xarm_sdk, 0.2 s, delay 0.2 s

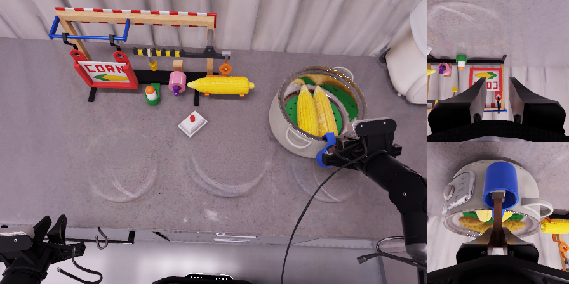R 407 -312 190, 71 10 -70, -17 99 -3, 11. L 207 323 174, 82 8 -57, -9 100 1, 26. Camera 139 0 772, 40 -1 -91, 3 -100 2
right.set_servo_cartesian([406.9, -311.7, 190.4, -177.8, 45.7, -168.7])
right.set_gripper_position(113)
left.set_servo_cartesian([206.9, 322.5, 173.9, 178.9, 55.3, -175.6])
left.set_gripper_position(257)

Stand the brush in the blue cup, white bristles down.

right.set_servo_cartesian([407.0, -307.7, 183.1, -178.3, 45.9, -168.6])
right.set_gripper_position(0)
left.set_servo_cartesian([206.9, 322.5, 173.9, 178.9, 55.4, -175.6])
left.set_gripper_position(263)
